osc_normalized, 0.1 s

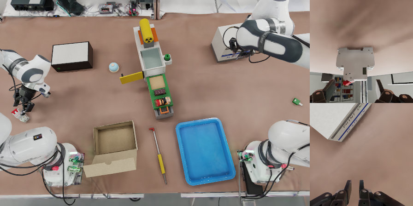R 468 -392 254, 0 0 -100, -61 -79 0, 15. L 248 796 78, -63 58 -52, -68 -73 1, 70. Camera -86 18 1053, 35 1 -94, -1 -100 -1

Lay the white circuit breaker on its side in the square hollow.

[0.000, 0.000, 0.000, 0.000, 0.000, 0.000, 0.65, -0.015, 0.011, -0.011, 0.000, 0.000, 0.000, -0.67]
